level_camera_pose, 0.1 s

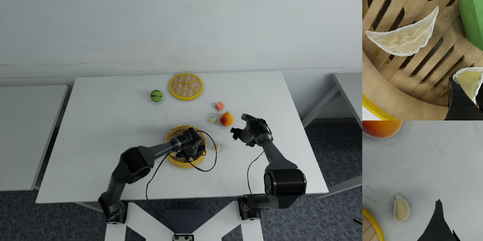R 281 893 422, 0 98 19, 88 8 -46, 54. L 28 956 361, -2 100 -1, 94 2 34, 22. Camera 996, -1 86 52, 100 2 0
R570723355500598519588508454054 L507739340498600499594502534022

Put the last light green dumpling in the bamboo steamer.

R568724355501598518588508453054 L507739340499600499594501535054
